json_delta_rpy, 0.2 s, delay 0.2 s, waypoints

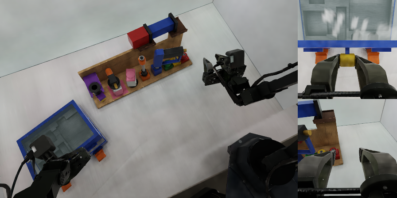R 377 -385 141, 91 -23 -35, -26 -97 -3, 43. L 296 223 104, 22 4 -97, 18 -98 0, 28. Camera 153 15 763, 31 -17 -94, -51 -86 -1

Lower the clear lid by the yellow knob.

{"right": {"position": {"x": 0.2, "y": 0.2, "z": -0.8}, "rotation": {"roll": 0.0, "pitch": -0.3, "yaw": 0.0}}, "left": {"position": {"x": -6.4, "y": -1.4, "z": -16.4}, "rotation": {"roll": -0.5, "pitch": 1.9, "yaw": -0.5}, "grip": 0.00}}
